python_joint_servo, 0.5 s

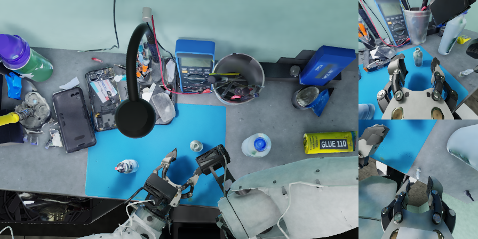R joints 22 -70 -44 -129 57 53 14, 203 -92 71, 1 0 -100, 50 -87 0, 44. L joints 72 -49 -4 -104 50 43 31, 281 27 67, 84 -53 -11, -54 -84 1, 63. Camera 290 1 890, 11 6 -99, 1 -100 -6
right.servo_j([0.383, -1.215, -0.767, -2.250, 1.003, 0.918, 0.240])
right.gripper.move(0.044)
left.servo_j([1.265, -0.862, -0.063, -1.822, 0.876, 0.745, 0.548])
left.gripper.move(0.063)

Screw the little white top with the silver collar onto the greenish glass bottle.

right.servo_j([0.461, -1.292, -0.834, -2.249, 1.127, 0.824, 0.162])
right.gripper.move(0.043)
left.servo_j([1.329, -0.889, -0.103, -1.757, 0.876, 0.722, 0.605])
left.gripper.move(0.062)
